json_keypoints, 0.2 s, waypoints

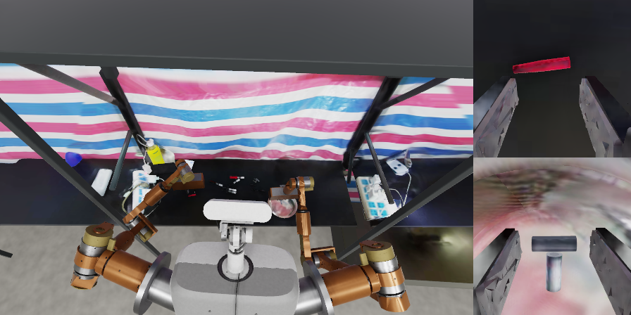R 458 -214 24, 20 2 -98, 12 -99 0, 33. L 456 265 58, 3 -1 -100, 13 -99 1, 30. Camera -132 -15 1280, 55 4 -83, 6 -100 0
{"right": {"points": [433.8, -216.6, 141.8, 454.4, -187.5, 24.2, 461.0, -240.2, 24.3]}, "left": {"points": [453.1, 266.0, 178.2, 459.4, 240.3, 58.6, 453.0, 289.5, 58.0]}}

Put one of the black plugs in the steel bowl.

{"right": {"points": [433.1, -216.6, 166.5, 453.2, -188.1, 48.8, 459.8, -240.3, 49.0]}, "left": {"points": [451.9, 266.3, 175.8, 457.6, 241.2, 56.1, 451.2, 289.3, 55.6]}}
